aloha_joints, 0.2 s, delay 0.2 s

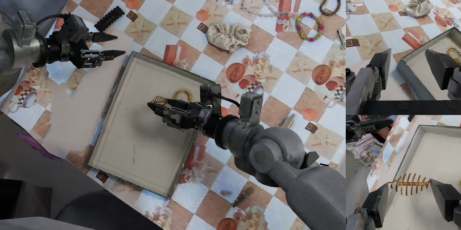R joints -41 37 -32 105 86 -21 -4, 355 22 96, 24 82 -52, 45 -57 -68, 56. L joints 35 -29 30 -94 -59 9 23, 462 148 98, 43 -72 -55, -72 -64 26, 44. Camera 145 -57 1107, 19 4 -98, 23 -97 0
[0.613, -0.501, 0.521, -1.641, -1.036, 0.159, 0.398, 0.50, -0.713, 0.648, -0.559, 1.841, 1.501, -0.368, -0.072, 0.63]

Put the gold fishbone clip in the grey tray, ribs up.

[0.575, -0.543, 0.473, -1.641, -0.977, 0.386, 0.278, 0.51, -0.633, 0.726, -0.634, 1.926, 1.330, -0.492, 0.184, 0.51]
